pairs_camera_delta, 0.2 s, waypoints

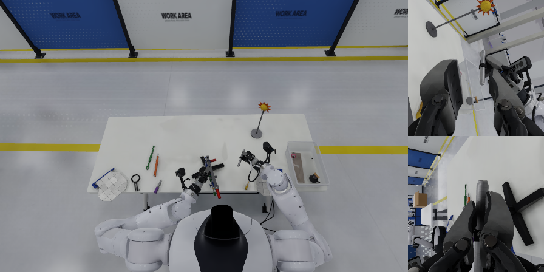R 219 96 1212, -51 -47 72, 54 48 69, 11. L 19 166 1145, 50 -73 46, 28 -37 -89, 29. Camera 1335, -3 -55 -84

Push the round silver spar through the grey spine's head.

R: position x=-30 y=-4 z=-4 rotation rx=+1.0 ry=-1.3 rz=+0.8 grip=-11 | L: position x=+0 y=+0 z=+0 rotation rx=+0.0 ry=+0.1 rz=+0.0 grip=+1
